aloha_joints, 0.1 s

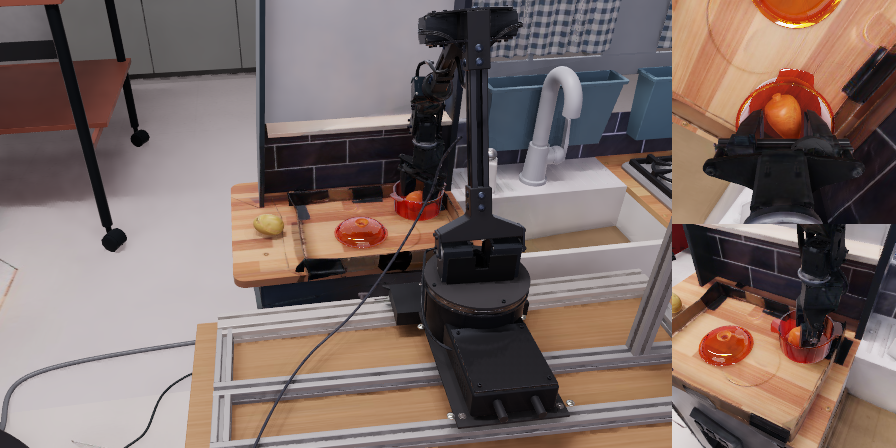R joints -2 18 23 5 49 49, 310 -3 35, -2 2 -100, 81 58 0, 37. Camera -553 226 558, 83 -9 -55, -11 -99 -1
[-0.039, 0.306, 0.409, 0.088, 0.849, 0.864, 0.71]

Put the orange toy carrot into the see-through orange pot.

[-0.040, 0.297, 0.388, 0.086, 0.874, 0.866, 0.90]
